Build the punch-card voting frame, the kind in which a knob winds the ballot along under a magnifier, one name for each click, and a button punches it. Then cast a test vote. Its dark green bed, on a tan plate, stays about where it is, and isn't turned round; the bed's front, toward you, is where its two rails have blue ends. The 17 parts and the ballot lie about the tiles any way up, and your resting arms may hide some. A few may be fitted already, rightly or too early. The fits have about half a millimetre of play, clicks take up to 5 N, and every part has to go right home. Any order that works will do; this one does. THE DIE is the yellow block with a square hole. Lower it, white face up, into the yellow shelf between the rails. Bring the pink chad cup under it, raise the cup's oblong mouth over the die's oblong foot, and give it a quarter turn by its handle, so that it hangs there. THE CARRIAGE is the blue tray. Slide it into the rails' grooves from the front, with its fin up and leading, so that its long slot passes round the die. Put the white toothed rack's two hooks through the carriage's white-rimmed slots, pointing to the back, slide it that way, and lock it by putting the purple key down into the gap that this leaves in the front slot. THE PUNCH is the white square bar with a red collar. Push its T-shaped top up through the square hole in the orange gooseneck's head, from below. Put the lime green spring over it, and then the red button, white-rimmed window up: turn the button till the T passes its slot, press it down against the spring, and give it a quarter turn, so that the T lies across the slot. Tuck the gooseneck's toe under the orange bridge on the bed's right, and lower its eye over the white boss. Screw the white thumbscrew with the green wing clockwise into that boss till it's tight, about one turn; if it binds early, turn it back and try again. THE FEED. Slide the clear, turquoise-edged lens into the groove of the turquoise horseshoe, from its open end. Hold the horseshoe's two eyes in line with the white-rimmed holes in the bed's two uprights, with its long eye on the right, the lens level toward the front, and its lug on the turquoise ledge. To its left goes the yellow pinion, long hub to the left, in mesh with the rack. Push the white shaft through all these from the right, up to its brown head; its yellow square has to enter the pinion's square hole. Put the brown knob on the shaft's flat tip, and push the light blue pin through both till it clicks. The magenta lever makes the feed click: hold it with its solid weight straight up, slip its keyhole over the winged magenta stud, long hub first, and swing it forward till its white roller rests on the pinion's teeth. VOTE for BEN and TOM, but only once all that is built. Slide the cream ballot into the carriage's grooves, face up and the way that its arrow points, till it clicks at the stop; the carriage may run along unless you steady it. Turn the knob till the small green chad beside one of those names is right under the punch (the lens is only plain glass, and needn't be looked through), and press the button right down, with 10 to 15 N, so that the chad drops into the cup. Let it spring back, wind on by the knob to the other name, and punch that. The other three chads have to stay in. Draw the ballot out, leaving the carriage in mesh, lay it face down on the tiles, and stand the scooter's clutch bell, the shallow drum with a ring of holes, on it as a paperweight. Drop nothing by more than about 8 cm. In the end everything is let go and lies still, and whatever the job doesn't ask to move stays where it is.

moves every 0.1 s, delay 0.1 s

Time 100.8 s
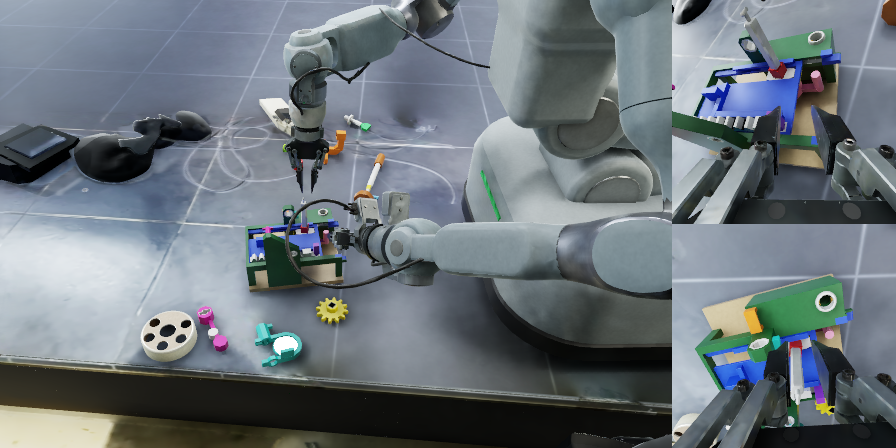C541 R480682492496600492600504498020e549607564 L500687461456558569590531531025e590601358

R506503532507498501500
R506505535507498501500
R506506534506498501500
R506506534505499501500
